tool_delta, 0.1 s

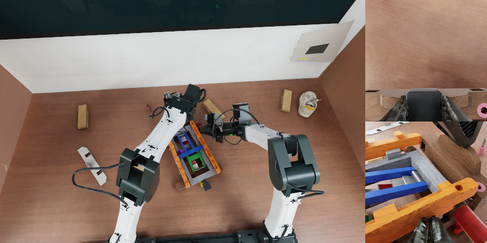R 76 761 374, -93 35 10, 11 0 99, 0. L -36 732 423, -22 88 42, 92 4 38, 26. Camera 865, -1 88 48, 100 1 0

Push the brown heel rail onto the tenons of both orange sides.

R500500500 L510496480497505494474
